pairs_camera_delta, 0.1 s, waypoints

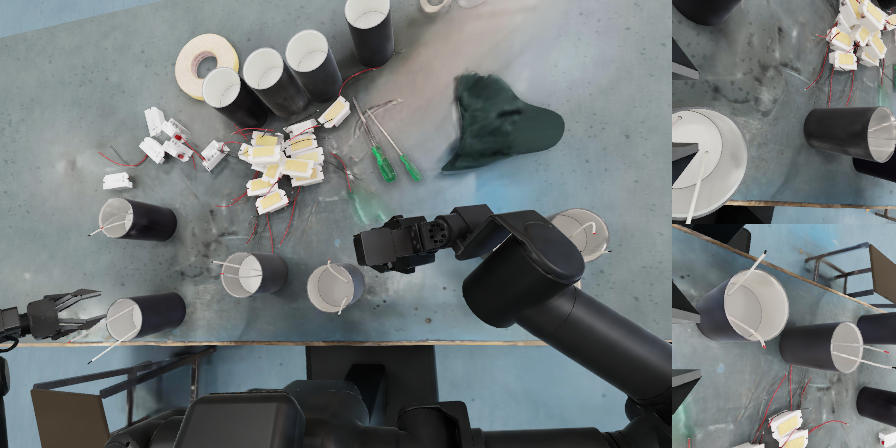R 72 50 652, -46 21 86, -19 -97 13, 36. L -557 191 826, 76 -15 63, 32 93 -16, 47. Camera 909, -21 -10 -97

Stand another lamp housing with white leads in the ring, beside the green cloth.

R: position x=-17 y=+4 z=+12 rotation rx=-0.9 ry=+0.2 rz=-1.4 grip=+1 | L: position x=+0 y=+1 z=+0 rotation rx=-0.2 ry=-0.1 rz=-0.4 grip=-1
